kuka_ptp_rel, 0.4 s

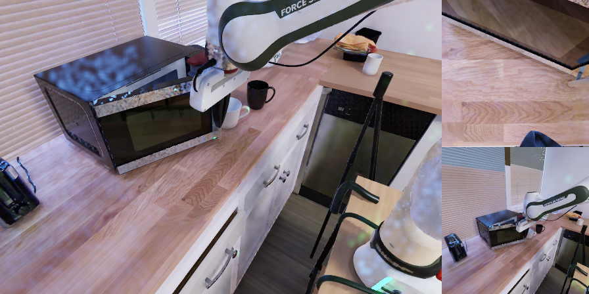R joints -8 -16 11 -135 2 125 47, 487 19 187, 9 1 -100, -2 -100 -1, 0. Camera 182 472 569, 42 -63 -65, -83 -55 0

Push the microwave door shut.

PTP_REL {A1 -0.69, A2 8.08, A3 -0.56, A4 10.07, A5 -1.73, A6 -1.02, A7 -0.29}
